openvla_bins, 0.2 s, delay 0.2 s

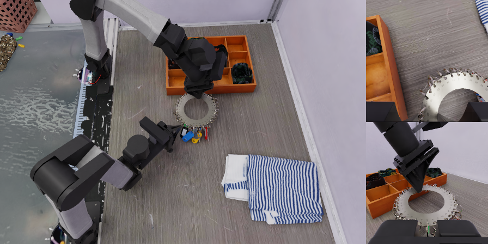R -15 23 852, 66 -62 42, 75 59 -31, 1. L 56 -104 895, 52 51 69, -24 86 -45, 27. Camera 832, 0 -45 -89

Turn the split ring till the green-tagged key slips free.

129 128 125 129 129 128 0 130 131 129 119 121 131 0
